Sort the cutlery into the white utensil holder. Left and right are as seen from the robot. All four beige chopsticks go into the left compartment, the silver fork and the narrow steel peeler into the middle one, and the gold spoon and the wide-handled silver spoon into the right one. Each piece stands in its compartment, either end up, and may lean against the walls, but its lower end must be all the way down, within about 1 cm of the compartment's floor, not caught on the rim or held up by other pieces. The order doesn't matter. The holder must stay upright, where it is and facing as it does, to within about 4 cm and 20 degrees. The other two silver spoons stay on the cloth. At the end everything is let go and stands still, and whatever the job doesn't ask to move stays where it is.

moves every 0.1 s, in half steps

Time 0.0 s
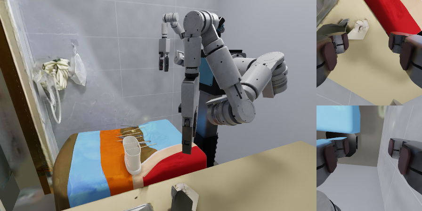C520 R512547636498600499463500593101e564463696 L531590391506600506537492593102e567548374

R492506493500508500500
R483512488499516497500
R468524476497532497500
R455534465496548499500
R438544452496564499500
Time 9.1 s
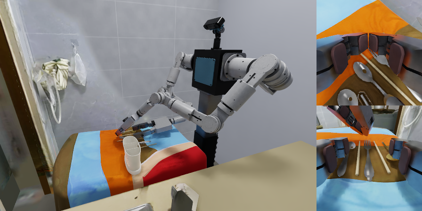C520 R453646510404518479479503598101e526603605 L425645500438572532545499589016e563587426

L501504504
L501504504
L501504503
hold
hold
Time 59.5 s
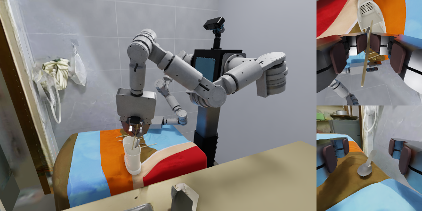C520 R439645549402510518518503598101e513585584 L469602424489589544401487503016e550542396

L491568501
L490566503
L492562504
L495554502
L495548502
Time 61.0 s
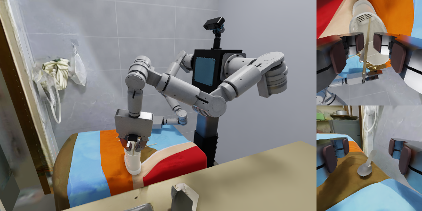C520 R439645549402510518518503598101e513585584 L465622425488589544401486503029e553552397

L501490496
hold
hold
hold
hold
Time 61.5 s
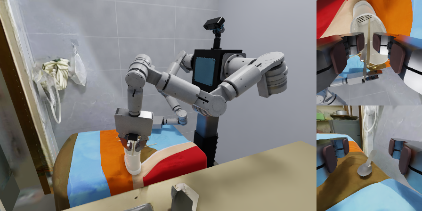C520 R439645549402510518518503598101e513585584 L465621424488589543401486503028e552551397

hold
hold
hold
hold
hold
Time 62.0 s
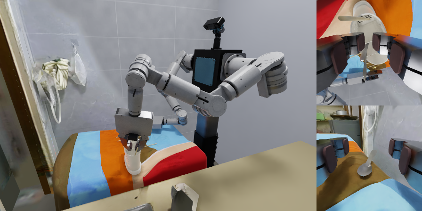C520 R439645549402510518518503598101e513585584 L465621424488589543401486503028e553552397

hold
hold
hold
L503488499
L504478499
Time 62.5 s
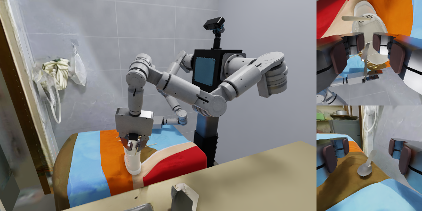C520 R439645549402510518518503598101e513585584 L466620424489590543401486503029e553551396

L510456497
L516438497
L521426495499504502500
L524420492499510504500
L544414484493526508500
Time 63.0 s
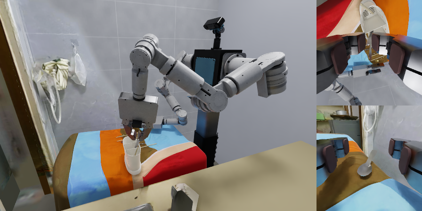C520 R439645549402510518518503598101e513585584 L473602423490590543402485510025e552545394

L564412476489542513500
L579436463484562520500
L592462452481576523500
L596486445480582520500
L597500441481586519500
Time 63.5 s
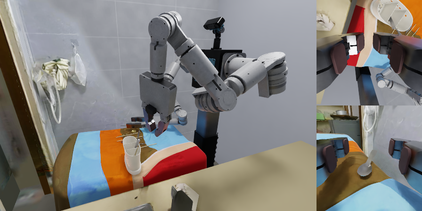C520 R439645549402510518518503598101e513585584 L497590411498595532436475572030e557542385

L598504440482586515540
L598502440481588512540
L595502443481584510540
L590502445483582511532
L572502454487568508512
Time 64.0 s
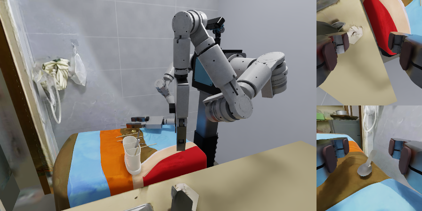C520 R439645549402510518518503598101e513585584 L523590396505599513512487598102e565545374

L558502461489554507500e542496454
L540500476492536504500e542486455
L526500480494520500500
L510500489497510501500
hold
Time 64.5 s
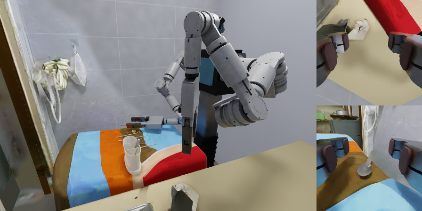C520 R439645549402510518518503598101e513585584 L531591391505600506537493593102e572544368

hold
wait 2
R506498506501498498500
R513498511501496496500
R524496521503490491500
R533494531507484486500e451498565
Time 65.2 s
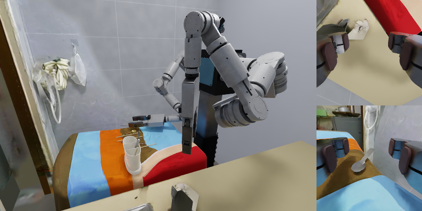C520 R442645551402513515515501599101e509584588 L531591391505600506537493593102e572544368

R532494535507482486500e453498570
R535496540505484485500
R525496526504490489500
R514496515502494494500
R506498506
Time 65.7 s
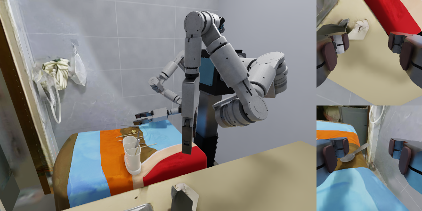C520 R450643559403523503502495600101e499582601 L531591391505600506537493593102e572544368

hold
hold
hold
R498510499501494498500
R496522501503488499500
R495520502502492501500
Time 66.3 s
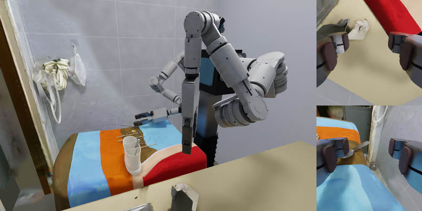C520 R449646559403524499497493600101e498582603 L531591391505600506537493593102e572544368

R499518504
R499514502
R500512500
R504508499500498500500
R509502499e503506510
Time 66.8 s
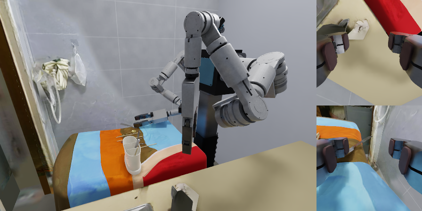C520 R449648559403523497496494600101e499583604 L531591391505600506537493593102e572544368

R514500497501496498500
R518502498
R522502497500496500500
R528502499500494500500
R529500502500494500500
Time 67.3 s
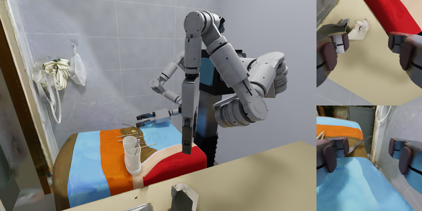C520 R455648559403523494492495600101e500585605 L531591391505600506537493593102e572544368

R529502502500494500500
R528502504500494500500
R529502508502494501500
R528500510502494501500
R528502510501494498500e507512515
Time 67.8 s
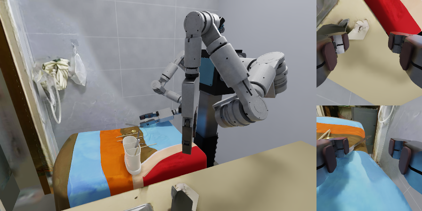C520 R462648561403523489487495599101e502588606 L531591391505600506537493593102e572544368

R527502514501494498500e507512517
R524502517
R524502517500496500500
R524502517500494500500
R521502518500494500500
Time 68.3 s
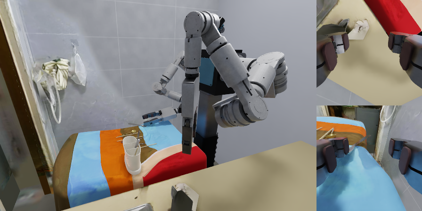C520 R468648565404523484483495598101e504590608 L531591391505600506537493593102e572544368

R520502522502494501500
R511482510499498502500
R501462498496502505500
R482474466492504512500
R467492439488506517500
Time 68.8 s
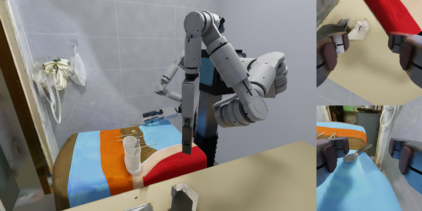C520 R468644563403517484483497598101e505591607 L531591391505600506537493593102e572544368

R464498436488506515500
R465502438492504510500e520512492
R474504454494502506500e516512504
R483508477
R493506489
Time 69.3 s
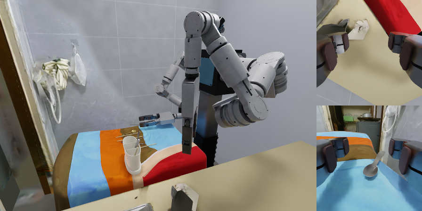C520 R461645551402509485485502599101e510593604 L531591391505600506537493593102e572544368

hold
hold
hold
R505498510
R512496521
R521494542503502497500
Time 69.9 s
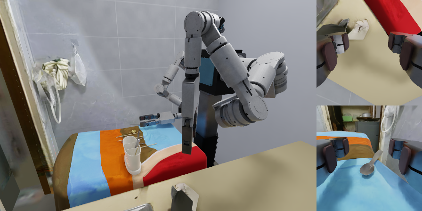C520 R462644554401509486486502599101e509593605 L531591391505600506537493593102e572544368

R530492560507502492500
R530496560511502483500e480494533
R530504560514504478500e476490532
R517512540509502486500
R505522515504500495500
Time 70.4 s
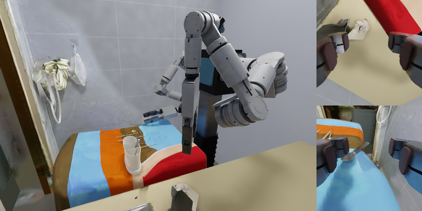C520 R469645567403523489487495599101e506593611 L531591391505600506537493593102e572544368

R502520507
R501514503
R500512500
R500512500
R503506499500496500500
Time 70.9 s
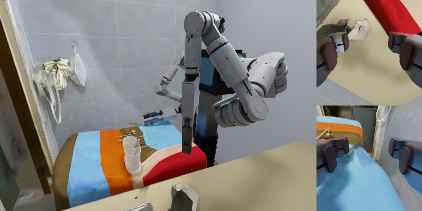C520 R469648567403523489487495599101e507594613 L531591391505600506537493593102e572544368

R504500495500492500500
R506500494502486501500
R510502491502480501500
R508502488502478501500
R509500486502478501500e475480504
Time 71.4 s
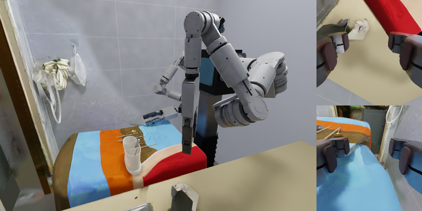C520 R471648565406523474472495596101e503591616 L531591391505600506537493593102e572544368

R509500486500478500500e475480499
R510500484502478501500
R512500485502478501500
R511500487502478501500
R508492490502482501500
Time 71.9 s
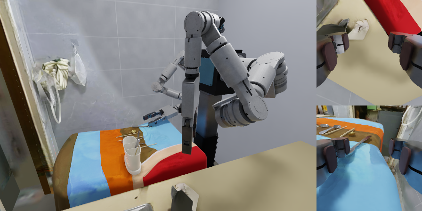C520 R474648560413523456453495588101e498587617 L531591391505600506537493593102e572544368

R505484491500486500500
R499476478494506504500
R492468469490524509500
R491484448483534511500
R486502433480540514500
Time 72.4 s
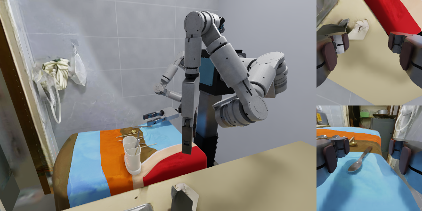C520 R472643551406513468468500595101e505591609 L531591391505600506537493593102e572544368

R489506447488528510500
R496508469494516504500
R499506485497508501500
R502502494e508508507
Re502506513
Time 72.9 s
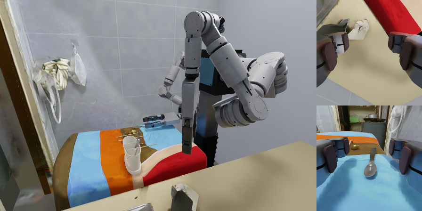C520 R471645545403508479479503598101e515597602 L531591391505600506537493593102e572544368

R499502504
hold
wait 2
R500502500500500500460
R500504500500500500460
R494508504500502500487
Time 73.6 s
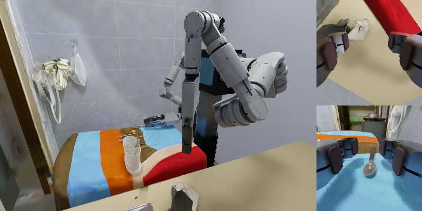C520 R471646546403509479479502598053e516597603 L531591391505600506537493593102e572544368

R488512510500504500491
R490514509e512514521
R496516505500502500500e515516522
R498520506
R500518500
